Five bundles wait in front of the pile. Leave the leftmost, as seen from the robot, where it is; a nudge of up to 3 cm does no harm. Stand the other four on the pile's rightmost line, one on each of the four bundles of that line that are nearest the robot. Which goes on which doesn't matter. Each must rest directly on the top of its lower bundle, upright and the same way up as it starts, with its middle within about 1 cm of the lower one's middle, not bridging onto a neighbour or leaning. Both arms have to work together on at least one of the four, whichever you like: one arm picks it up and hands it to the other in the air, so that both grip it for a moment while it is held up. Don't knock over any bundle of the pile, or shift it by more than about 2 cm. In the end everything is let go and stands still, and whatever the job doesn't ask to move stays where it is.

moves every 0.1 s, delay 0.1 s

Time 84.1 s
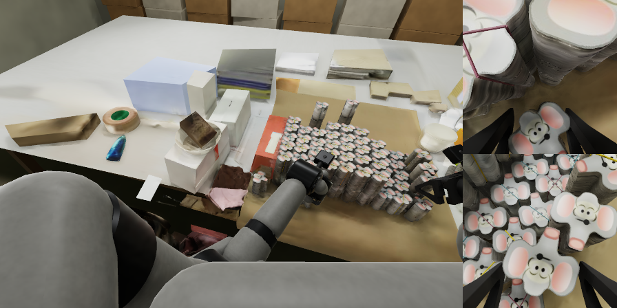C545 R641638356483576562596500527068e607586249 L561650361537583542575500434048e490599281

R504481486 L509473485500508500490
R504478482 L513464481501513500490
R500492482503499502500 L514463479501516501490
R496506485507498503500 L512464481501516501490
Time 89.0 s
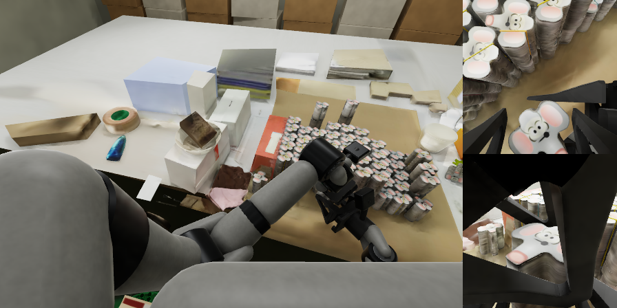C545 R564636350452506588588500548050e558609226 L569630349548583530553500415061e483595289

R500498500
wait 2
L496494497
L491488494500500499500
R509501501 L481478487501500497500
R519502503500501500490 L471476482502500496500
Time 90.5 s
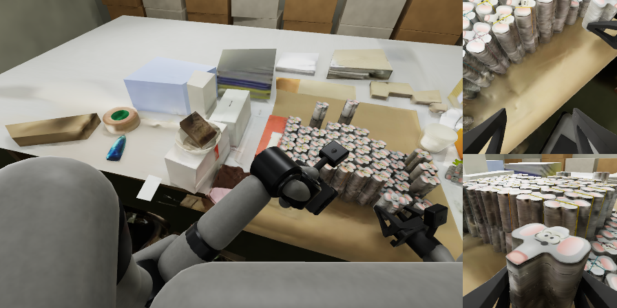C545 R607638341468507594595501532050e568607229 L551617337556575535553500415062e462600279

R562486505501506500490 L501498501
R557491511501504500490 L501497501
R540494516 L500498501
R528492517
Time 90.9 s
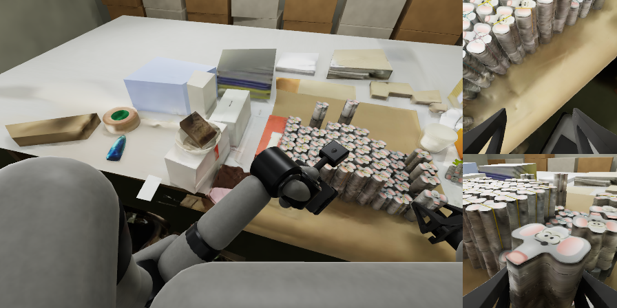C545 R631636343475507597597502524050e577606237 L552616337557574536553500415062e462600279

R511495511
R504496504
R498499500
R498500499
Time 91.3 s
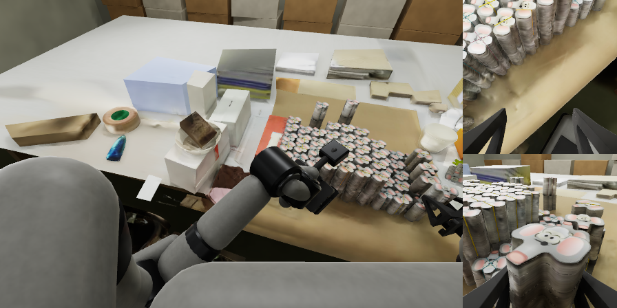C545 R637634346476507597597500524050e582604243 L552616337557574536553500415062e462600279

hold
hold
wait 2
R498508504
R498516508
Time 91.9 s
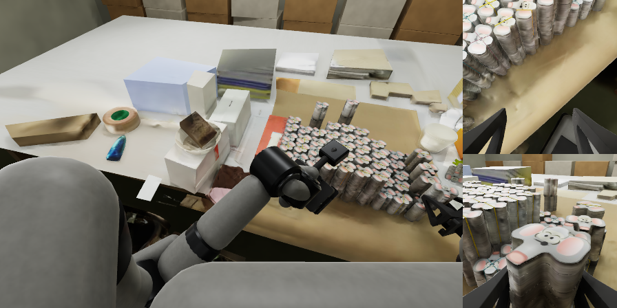C545 R637634346476506597597500524050e582604244 L552616337557574536553500415062e462600279

R498518507
R499510505
R500504503
R499502503
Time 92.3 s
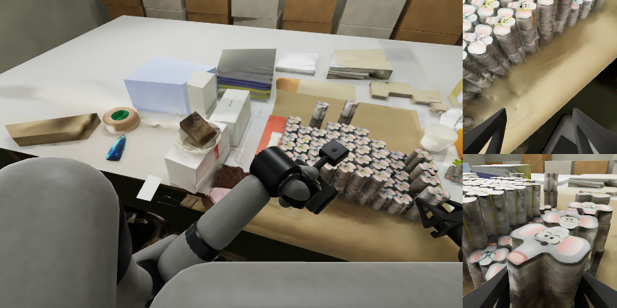C545 R636639347476505597597501524050e583604247 L552616337557574536553500415062e462600279

R499501502
hold
hold
hold
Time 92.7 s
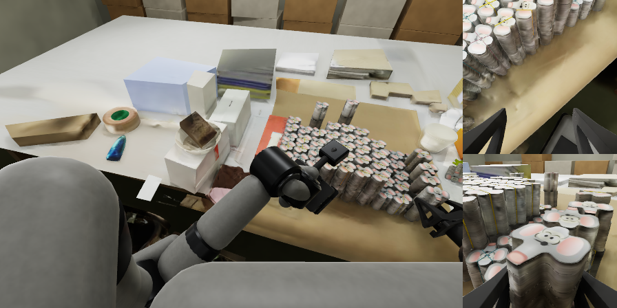C545 R636639348476505597597501524050e583604248 L552616337557574536553500415062e462600279

R500500501500500499528
R500500501500500499528
R500500500499501500522
hold
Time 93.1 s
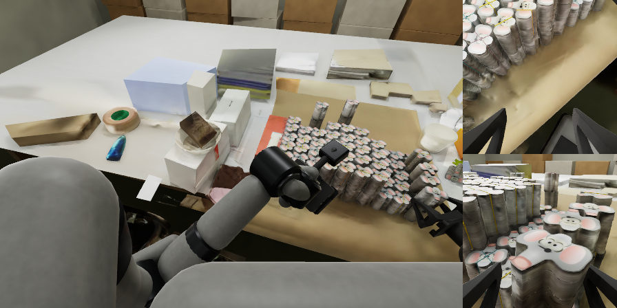C545 R636639348475505597597500525075e583604248 L552616337557574536553500415062e462600279

hold
R502503497
R502502498
R503499493
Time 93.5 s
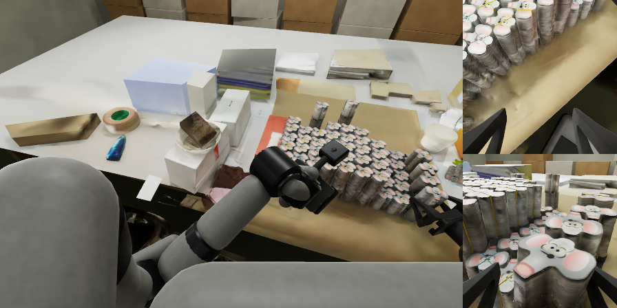C545 R635639349475505597597500525076e582604247 L552616337557574536553500415062e462600279

R503496487
R505493482499500500500
R507490482499500500500
R507486476496500499500
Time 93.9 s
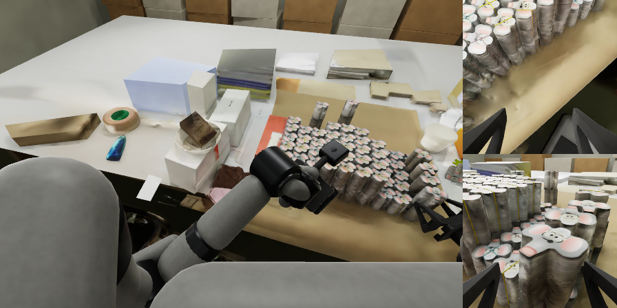C545 R636638344476507597597500524076e582604243 L552616337557574536553500415062e462600279

R508482469494500498500
R510480463491500497500
R509481463488500497500
R506484472490499498500
